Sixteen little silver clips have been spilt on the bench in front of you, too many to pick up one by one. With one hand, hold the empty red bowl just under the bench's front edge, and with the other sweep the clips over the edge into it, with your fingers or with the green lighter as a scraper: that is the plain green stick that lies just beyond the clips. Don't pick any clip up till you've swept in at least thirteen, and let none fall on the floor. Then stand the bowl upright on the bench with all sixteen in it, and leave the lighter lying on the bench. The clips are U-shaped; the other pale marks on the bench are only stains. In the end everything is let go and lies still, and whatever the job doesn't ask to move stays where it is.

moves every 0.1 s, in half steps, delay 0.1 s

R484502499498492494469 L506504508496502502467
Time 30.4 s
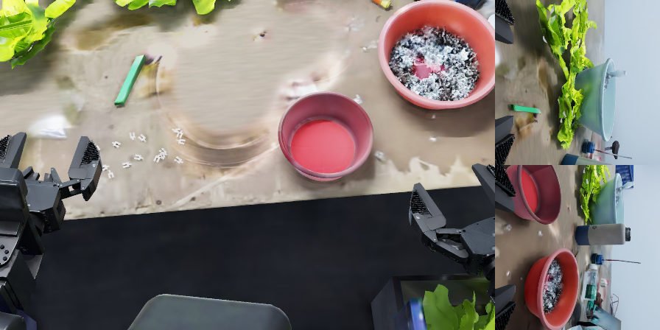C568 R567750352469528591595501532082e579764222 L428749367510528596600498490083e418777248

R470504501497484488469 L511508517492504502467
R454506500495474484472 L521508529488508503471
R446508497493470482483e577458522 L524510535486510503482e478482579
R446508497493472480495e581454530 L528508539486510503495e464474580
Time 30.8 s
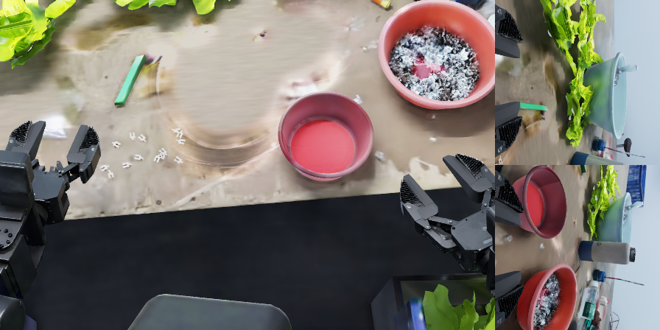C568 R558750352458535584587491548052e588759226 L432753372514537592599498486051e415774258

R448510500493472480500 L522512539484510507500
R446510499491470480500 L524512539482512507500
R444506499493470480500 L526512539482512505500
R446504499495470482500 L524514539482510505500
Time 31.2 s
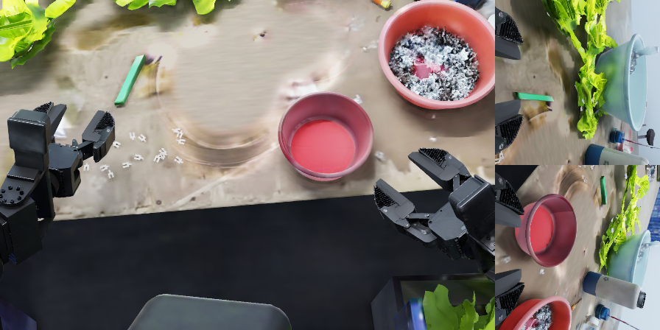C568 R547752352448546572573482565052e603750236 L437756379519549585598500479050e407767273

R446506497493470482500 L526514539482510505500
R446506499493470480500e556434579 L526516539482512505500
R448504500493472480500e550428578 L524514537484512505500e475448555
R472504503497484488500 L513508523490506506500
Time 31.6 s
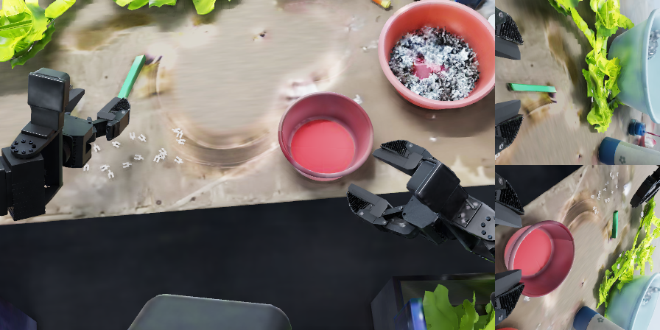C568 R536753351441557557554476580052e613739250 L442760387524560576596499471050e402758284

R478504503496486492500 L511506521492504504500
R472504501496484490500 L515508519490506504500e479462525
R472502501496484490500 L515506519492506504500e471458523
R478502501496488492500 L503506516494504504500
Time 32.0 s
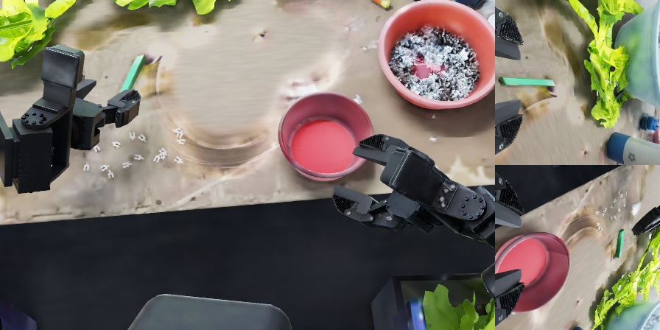C568 R530754351439563549544475586052e618730259 L445761390525565572595500468050e400752290

R484502501498492494500 L505506512494502502500
R486502501498492494500 L504504510
R488502499498492494500e509458520 L510502506496502502500e472470507
R490502502498494496500 L508504506e464462504
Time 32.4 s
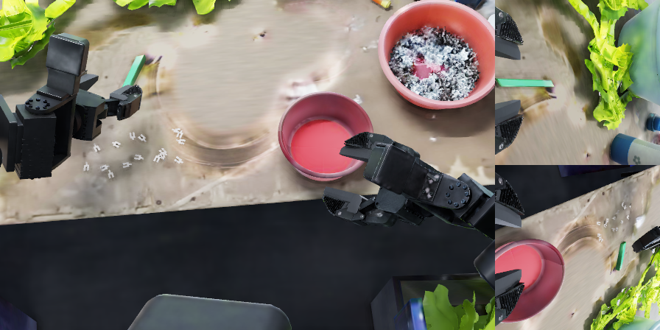C568 R527754351440566544537474589052e620722265 L447762392526568569594498466050e397747293

R488502501498494496500 L498506508496502504500
R490502502498494496500 L504506506
R496502502 L502500504
Le488486499
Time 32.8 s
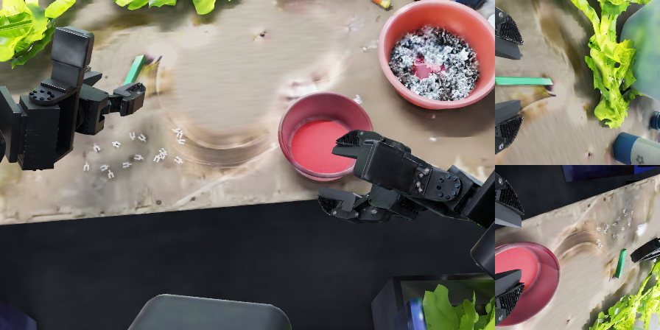C568 R525754351440568541533474591052e621716268 L446763394525569567594499466050e394743294

Le486486499
L496502500
hold
hold
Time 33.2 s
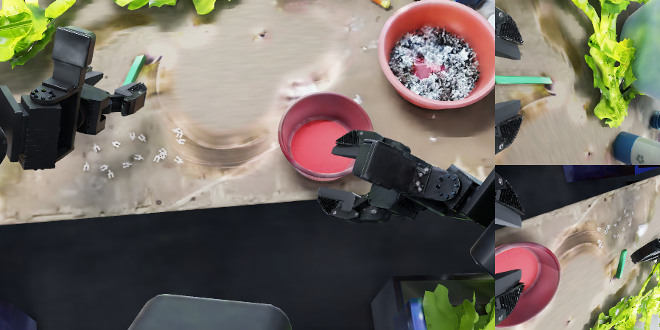C568 R525754351440568541533474591052e621711269 L447763394525570567594499465050e393742294

hold
R483520511 L505516518
R467540520 L512532537
R473554517498500498486 L514542535500502502482e502488510
R487558517496502496486 L513538527500502502482e496488506
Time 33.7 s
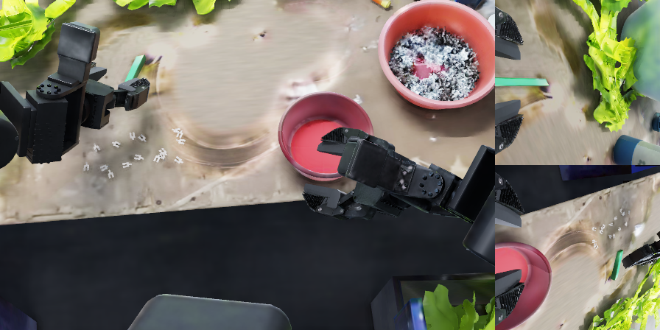C568 R520758355439567543533472590049e620697274 L449768399526569567594499465047e394741295

R490544502494500498489 L501526514498500502486
R490530504 L502522510498500500494
R486526507 L505522512
R490522504 L506518508
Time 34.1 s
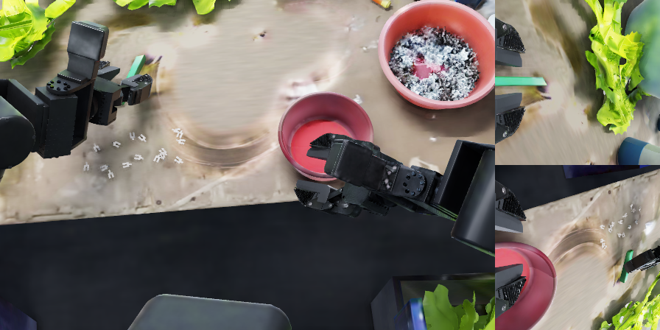C568 R517766357440568542533473591039e616685280 L449773402526570567594500465033e393740296

R496510500498500500462 L506508502500500500477
R500502500500500500462 L502502500500500500477
R500500500500500500471 L502502500500500500482
R500500498500500500490 L502502500500500500493
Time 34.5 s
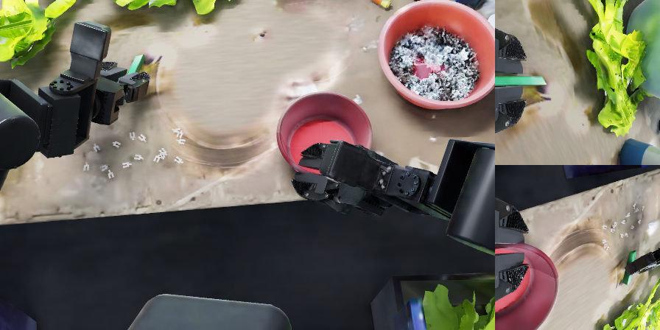C568 R517767357440568542533473591010e615684282 L449774402526570567594500465012e394740296

R498502496500500500491
R498502498500500500491
R498502496498498500491
R498494496 L502494500
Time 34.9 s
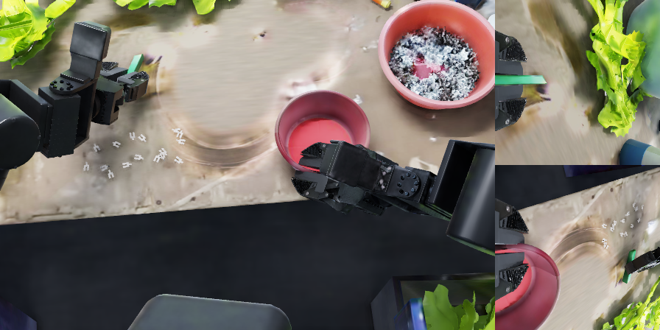C568 R517767357440568542533474591010e615684282 L449774403525570567594500465012e394740296

R500486498 L502486498
R500472500 L502472500
R496462498 L500458504
R496472498 L500468504e494480508
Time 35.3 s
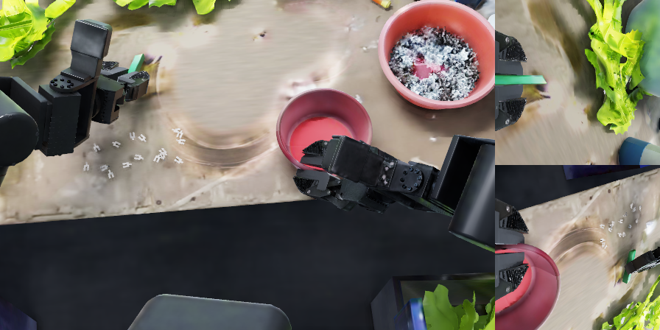C568 R517763357440569541533475591010e615683281 L450770402526570567594500465012e394739297

R496488500 L500484504e492486504
L494498502
L494500502
L494498500
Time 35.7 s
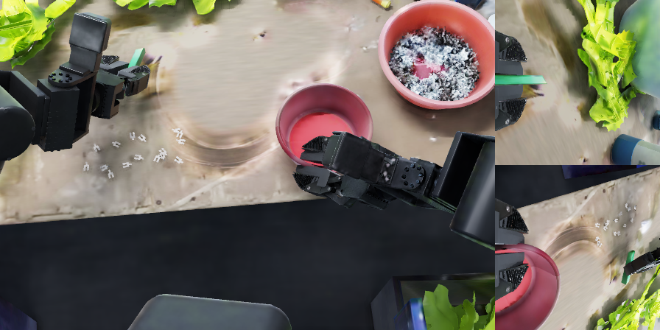C568 R517761357440568541533474591010e616683280 L450768402526570567593499465012e394737298

L494498502
L496498502
L496498502
L496498502
L496498502
L496498502
L496498502
L496498500
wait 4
R481500475500494500491 L498500496500508500500
R462500452500488500491 L496500490500516500500
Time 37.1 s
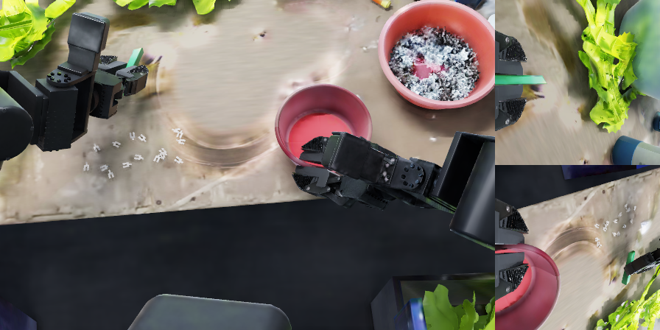C568 R516761355439568540531474591010e615683280 L450768402528570566593499462012e392737297

R470500465500490500492 L492498494500512502500
R470500465500490500491 L492500492500514502500
R462502454500486500491 L497500488500520500500
R453502442500482500491 L489500487500520502500
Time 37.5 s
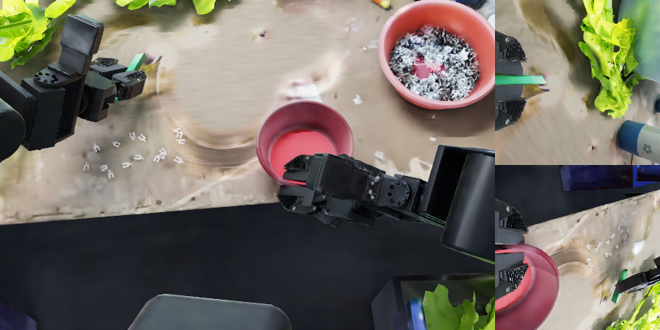C568 R508761346436568534523475594010e614681282 L449768399536570562587498451012e389734296

R474500467502490498492 L494498494500510502500
R472500467502490498492 L494500494502512502500
R462500456500488500492 L499500488500520500500e477476489
R453500442500484500492 L489502487500520502500
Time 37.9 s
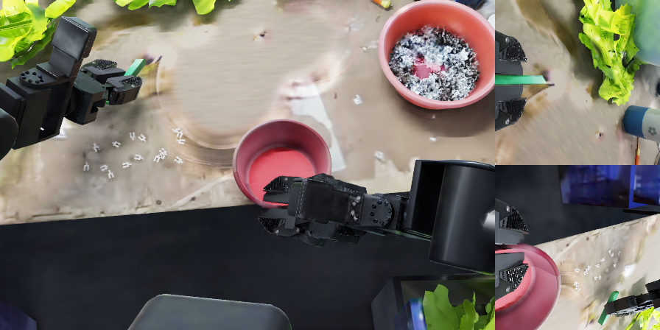C568 R501761337433569529514474596010e612678285 L449768397543570557581498441012e385730294

R474500467500490500492 L492500494500512502500
R472502465500490500491 L492502494500512502500
R462502454500488500492 L496500490500518500500
R453500440500484500492 L488502489500520500500
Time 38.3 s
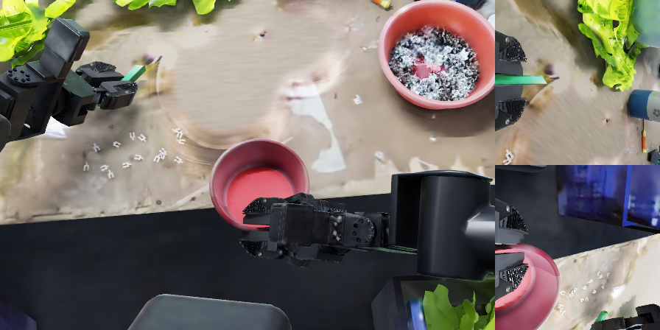C568 R494762328431569523506474596010e608674289 L448768395549570552573499432012e381726292

R472500467500490500492 L492502494500512500500
R472500467500490500492 L490502494500510502500
R462500456500486498492 L495500488500518500500
R455500442500482498492 L491502488500520500500
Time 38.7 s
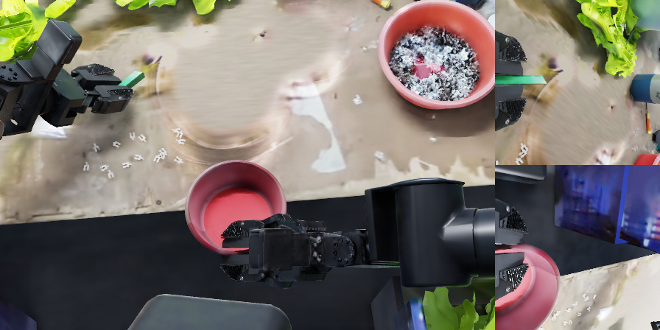C568 R486762319430569516497474597010e602670295 L447768393556569545564498423012e379724291

R474500467500490500492 L490504494500512502500
R469506469500490500492 L492502494500512502500
R456512462500488500492 L494500490500518500500
R448514451500486500492 L488502489500520500500
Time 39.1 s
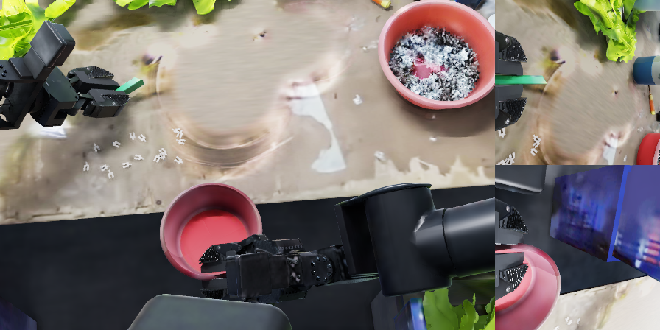C568 R479763310429570510488475596010e593667302 L446768390561570538555498416012e378722290

R449528470500488500492 L489504487500520500500
R449542484500490500492 L491502488500520502500
R450548494500494500492 L491502488498520502500
R450550496500494502492 L490502490500520500500
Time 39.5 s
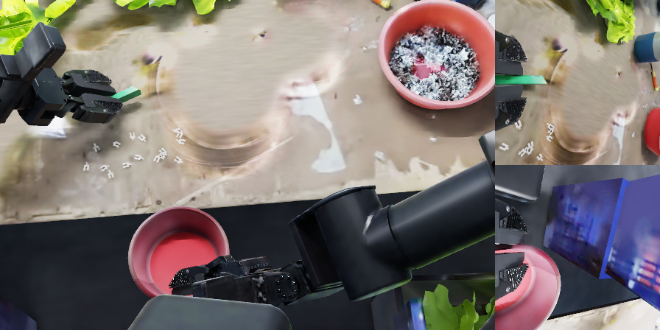C568 R468771305429570504481475595010e578669314 L444768387566570528541498409012e377720290

R450552500 L492502490500520500500
R450556500500496500492 L495504488498522500500
R470532501 L498500494500512500500
R470532503500498500492 L498502494500512500500
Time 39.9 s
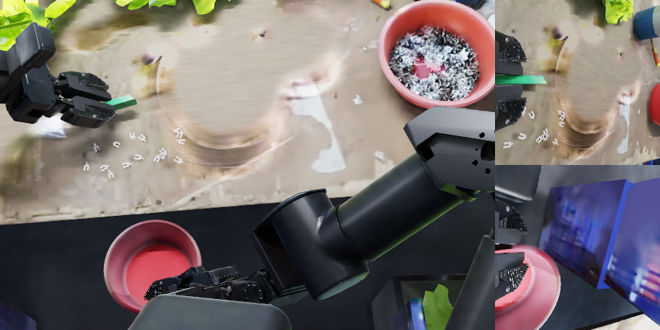C568 R460780304428570501478475594010e565677323 L443768385569570519529497404012e378720291

R458544504502496500492 L497500488500520500500
R450554500502494500492 L494502490500522500500
R470530505e481546515 L500502494500512500500
R473520525e498540510 L498504494500512500500
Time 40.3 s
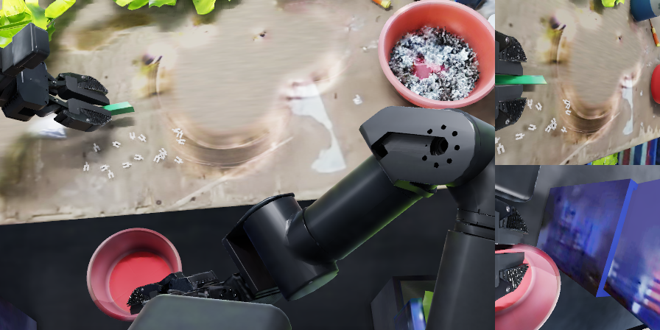C568 R452789303429570499474475593010e557684327 L442768383571569510517497401012e379720293

R466520546 L497506488500518500500
R474514539 L498506494500512502500
R484504539 L502510498
R486500541e512516501 L504514498
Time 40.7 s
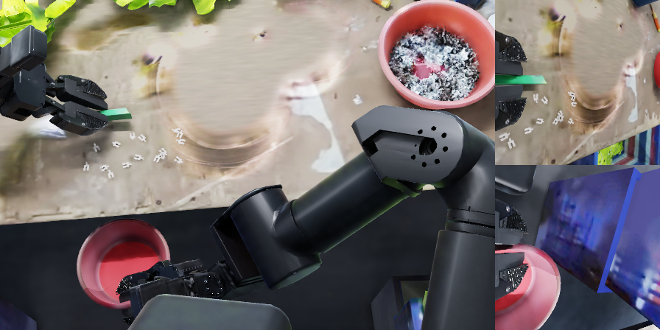C568 R448791309429570499474475593010e556689328 L441769381572570504509497400012e380720294

R486498547e514518501 L502518496
R488498535 L500516496498502500500
R491498528 L500514498
R495500526 L502514498
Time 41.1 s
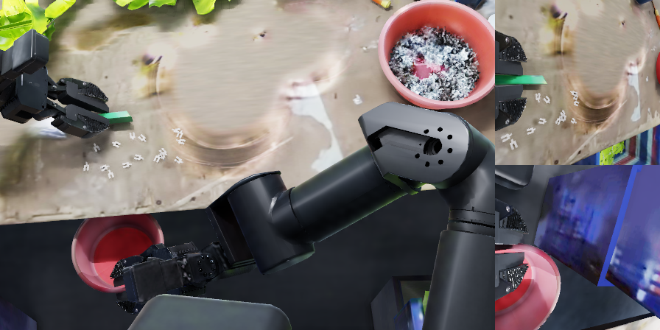C568 R445791316428570499475475593010e557691328 L441771381572570504508497400012e380721294

R495500524 L504512496
R493500520e508514500 L504510498
R493500518e510516500 L504510498
R495500518 L502512498
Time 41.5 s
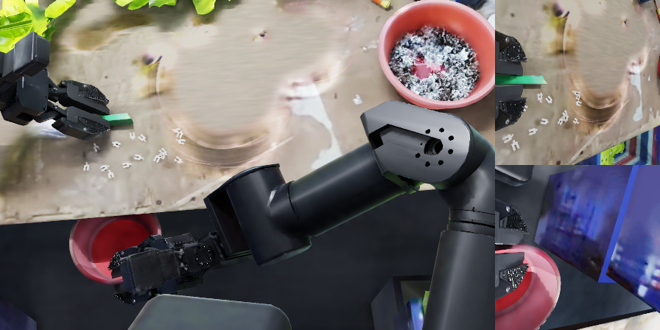C568 R444791319428570499474475593010e557693328 L441773380572570504508497400012e381721294

R497498520 L502510498
R497500518 L502508498
R499500512 L504508498
R500498508 L502508498
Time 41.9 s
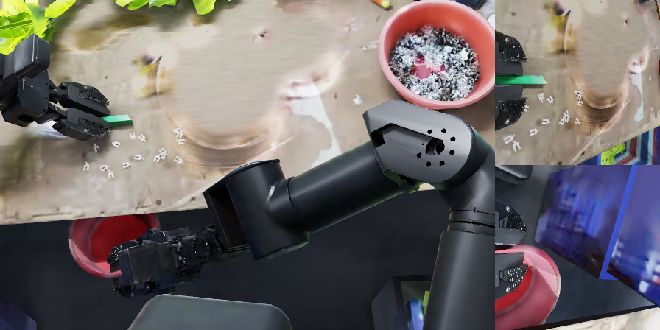C568 R444791321428570500475475593010e557694329 L441773380572570504508497400012e380721294

R500498504 L502506498
R500500504 L502506498
R500500506 L502506498
R500500504 L502506498
R500500506 L502506498
R500500506 L502506498
R500500506 L502506498
R500500504 L502506498
R500500504 L502506498
L502506498
L502506498
L502506498
L505504484
L507502470
L506504452
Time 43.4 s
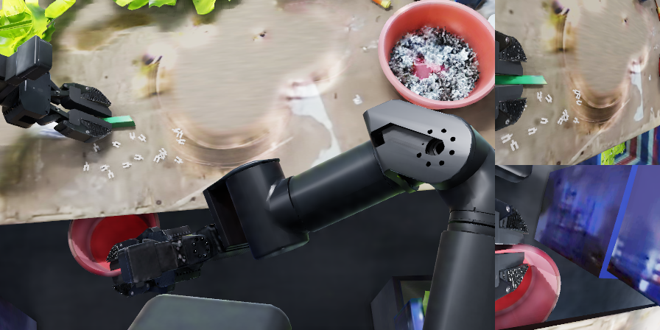C568 R443791322428570500475474593010e557694329 L442774378572570504508498400012e379721291

L505504444
L503504438
Re510512500 L503502438500500500506
Re512512501 L503502438
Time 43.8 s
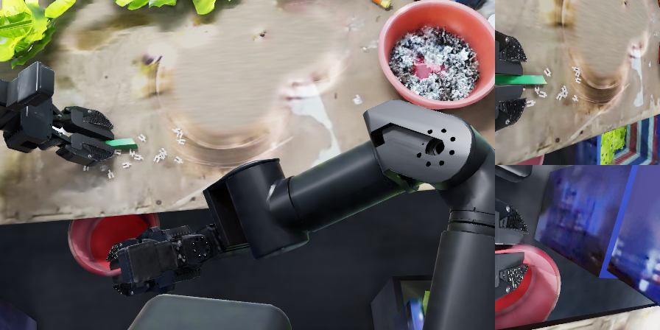C568 R443791322428570500475474593010e558694329 L444774367572569504508498400012e372721283

L503502438
L503502438
L501502440
L501502440
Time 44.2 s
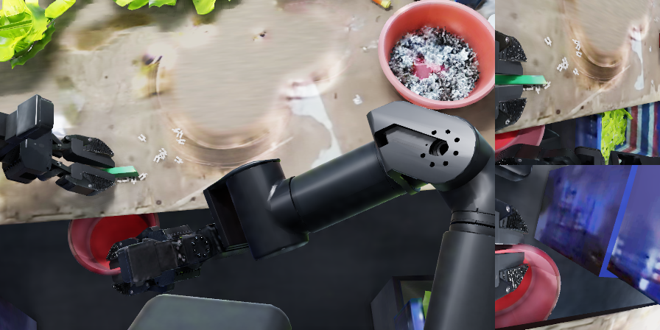C568 R443791322428570500475474593010e558695329 L444774355572569504508498400012e367718274

L503502438
L503502446
L502502454
L502502464
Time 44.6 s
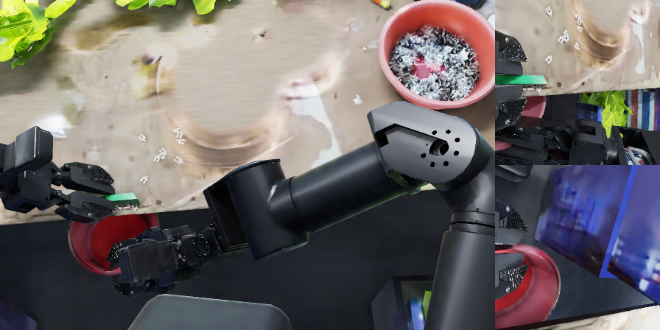C568 R443791322428570500475474593010e559696329 L445774344572569504508498400012e363716266

Re510510500 L501502470
Re510512500 L499502480
L499502486
L498490494
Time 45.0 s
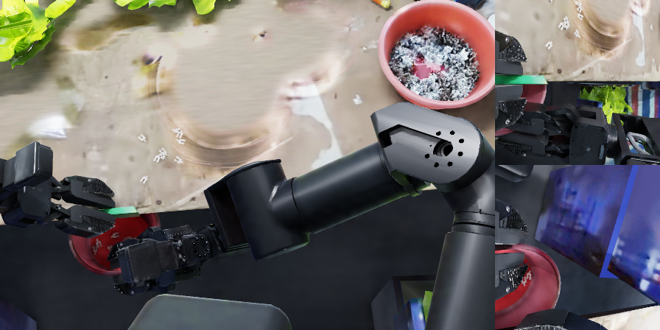C568 R443791322428570500475474593010e560697329 L446774340572570504508498400012e362715263

L498480498
L497468518
L496462538
R514498501500498502491 L513472557e520524549
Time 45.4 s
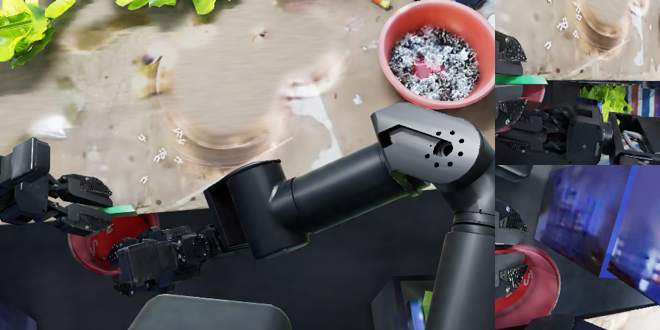C568 R443791322428570500475474593010e561697328 L445770343572570503508496400012e363715266

R526498501 L527486567e529534563
R530504503 L533494560
R534502502 L531496560
R542500504 L531494566
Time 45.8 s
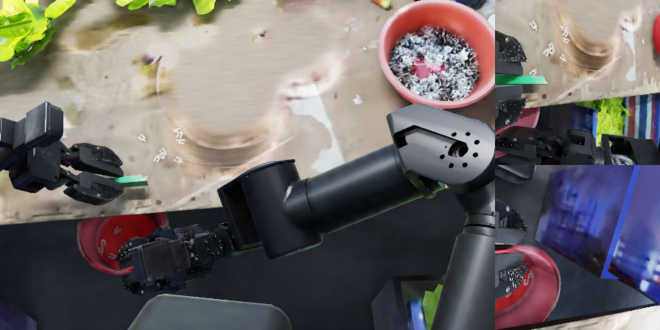C568 R449791322428569499474474593010e566697327 L450769355572570504508497400012e369720277

R542500504500500502491 L529494559
R542500502e547502486 L529494559
R546502502 L531496564
R540502502 L529496559
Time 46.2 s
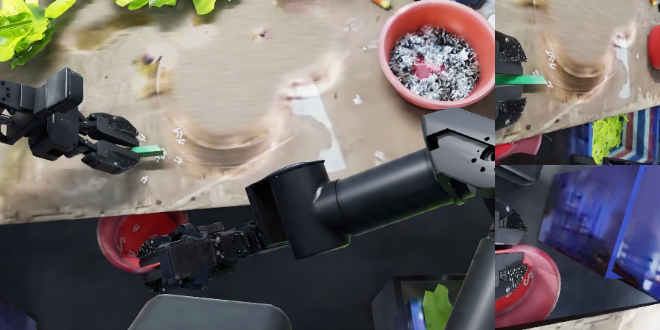C568 R458791323427568499474474593010e574696325 L456769368572570504508497400012e376722288

R532500502 L529496559
R528498501500500502491 L531494564
R526500501 L531494558
R516502501 L516506545
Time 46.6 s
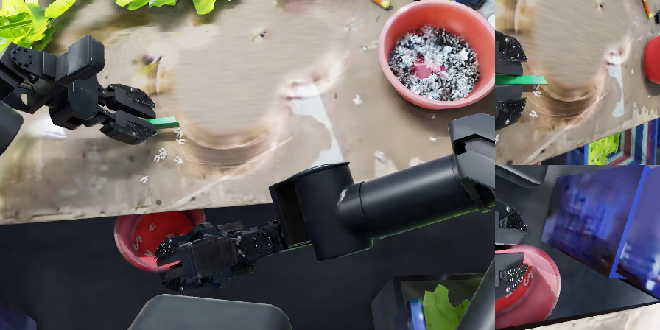C568 R464791323426567499475473593010e580696322 L462769380572570504508497400012e385723297

R504500500 L502520534
L499526516
L502526502
L503518484
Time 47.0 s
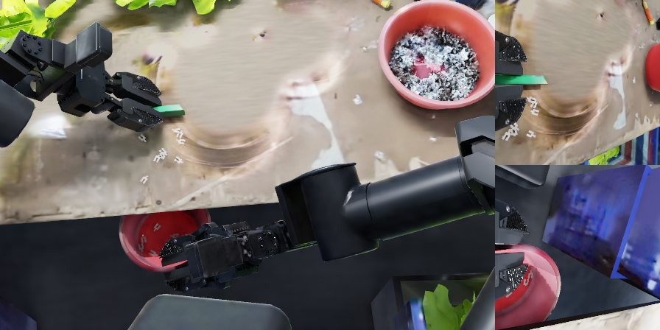C568 R464791323426567499475474593010e581696322 L462773384572570504508498400012e388724300

L503508472
L502502454e475514471
L503502442e468516462
L503502438
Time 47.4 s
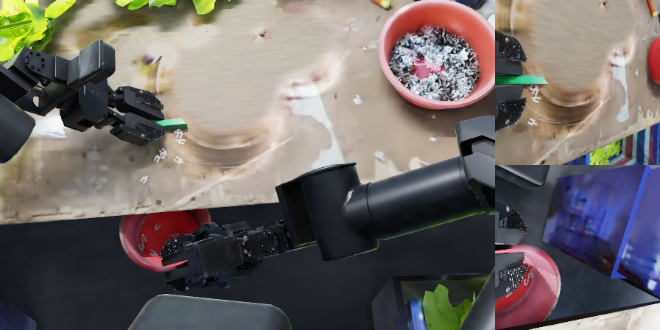C568 R464791323426568499475474593010e581696322 L464774376572570504508498400012e384726295

L503502436
L503502436
L503502436
L503502436
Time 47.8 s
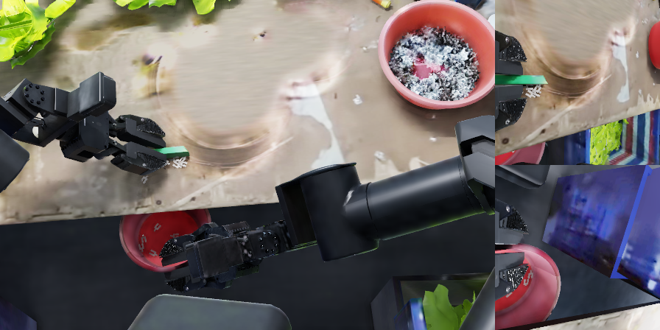C568 R464791323426568499475474593010e581696322 L465774363572570504508498400013e378727287

L501502436
L503502436
L503502436
L503502444
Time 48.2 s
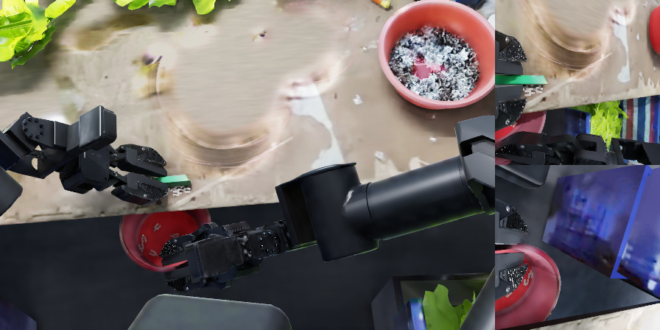C568 R464791323426568499475474593010e581696322 L466774351572569504508498400013e372726280

L500502454
L500502464
L499502470
L499502480
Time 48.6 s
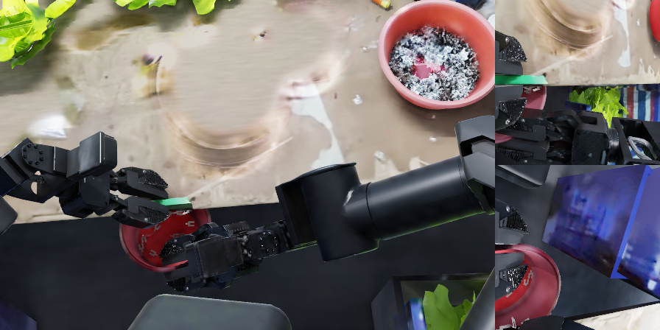C568 R464791323426568499475474593010e581696322 L466774343572569504508498400012e369725275

L499502488e500508494
L498490494e502504498
L500478498
L501466518
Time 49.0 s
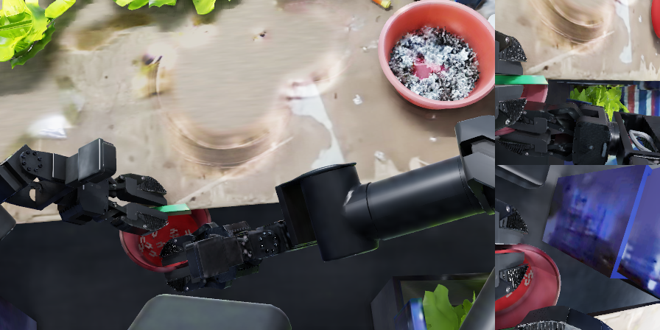C568 R464791323426568499475474593010e581696322 L466773341571570503508497400012e369726275

L500460538
L487474557
L475488567
L473496565
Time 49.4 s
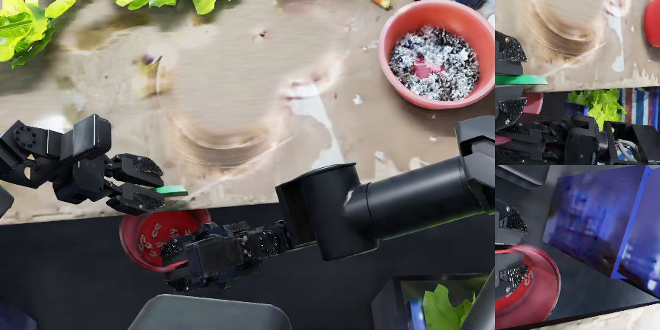C568 R464791323426568499475474593010e581696322 L463769351572570503508497400012e372725280

L475496563
L473496567
L473498565
L475496565
